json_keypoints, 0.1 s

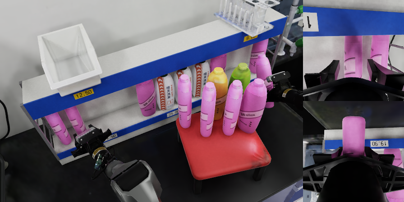R 447 -335 116, 84 -8 -54, 10 99 0, 44. L 586 438 147, 97 23 -8, -23 97 0, 55. Camera -99 369 905, 67 -22 -71, -41 -91 -10
{"right": {"points": [346.1, -325.0, 180.4, 443.4, -366.8, 115.6, 449.8, -303.5, 115.6]}, "left": {"points": [470.0, 410.4, 156.1, 577.9, 474.3, 146.8, 595.1, 401.6, 146.8]}}

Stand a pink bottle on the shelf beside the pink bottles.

{"right": {"points": [346.1, -325.0, 180.3, 443.9, -361.6, 115.5, 449.3, -308.7, 115.6]}, "left": {"points": [432.0, 395.6, 164.9, 540.8, 458.0, 158.3, 557.0, 385.7, 158.2]}}
